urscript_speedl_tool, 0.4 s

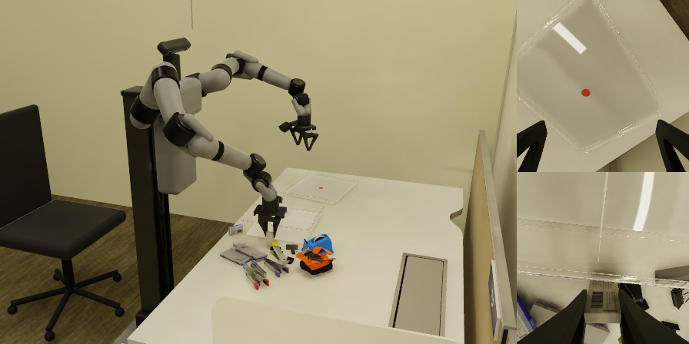R 41 804 1593, 0 100 1, 97 0 -23, 25. L 191 654 2123, 0 100 0, -42 0 91, 89. Camera 850, 0 34 94, 100 0 0

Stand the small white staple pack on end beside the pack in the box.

speedl(in_tool([0.000, 0.003, -0.102, 0.00, 0.00, 0.01]), a=5) # right
rq_move(206) # right
speedl(in_tool([0.000, 0.000, 0.000, 0.00, 0.00, 0.00]), a=5) # left
rq_move(2) # left
